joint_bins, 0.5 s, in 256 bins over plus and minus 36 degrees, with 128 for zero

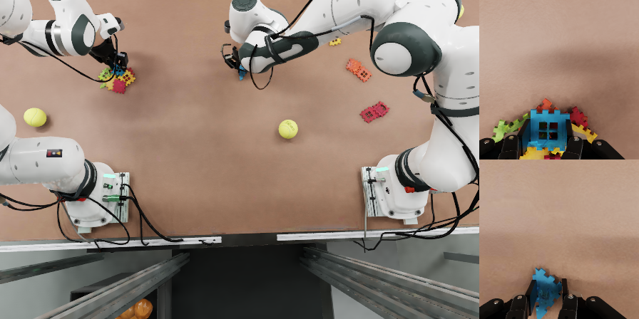R joints 38 44 13 -96 -14 139 56, 427 -7 16, 0 -1 -100, 7 -100 1, 33. L joints 2 16 -8 -144 -1 157 10, 439 470 29, -6 -6 -100, -24 -97 7, 44. Camera -168 23 1052, 22 -1 -97, -3 -100 0

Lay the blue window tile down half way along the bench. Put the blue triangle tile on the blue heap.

106 84 132 81 137 132 109 1 123 109 116 129 126 109 111 11
